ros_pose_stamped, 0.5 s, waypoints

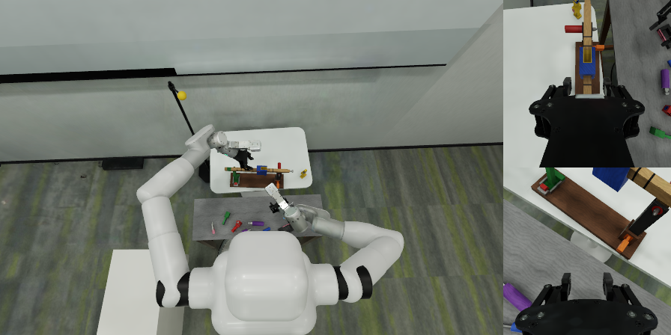R 340 -92 170, 51 22 -83, 53 -84 11, 36. L 515 24 258, -4 -52 -85, -100 8 0, 44. Camera 37 14 1368, 38 0 -93, -4 -100 -2
right_pose: {position: {x: 0.3400, y: -0.0923, z: 0.1702}, orientation: {x: -0.915, y: -0.282, z: -0.286, w: 0.030}}
right_gripper: {position: 0.0364}
left_pose: {position: {x: 0.5149, y: 0.0238, z: 0.2584}, orientation: {x: 0.654, y: -0.706, z: 0.185, w: 0.199}}
left_gripper: {position: 0.0436}

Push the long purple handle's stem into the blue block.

right_pose: {position: {x: 0.2677, y: -0.0602, z: 0.1504}, orientation: {x: -0.851, y: -0.481, z: -0.201, w: 0.061}}
right_gripper: {position: 0.0376}
left_pose: {position: {x: 0.5149, y: 0.0237, z: 0.2584}, orientation: {x: 0.655, y: -0.705, z: 0.185, w: 0.200}}
left_gripper: {position: 0.0439}
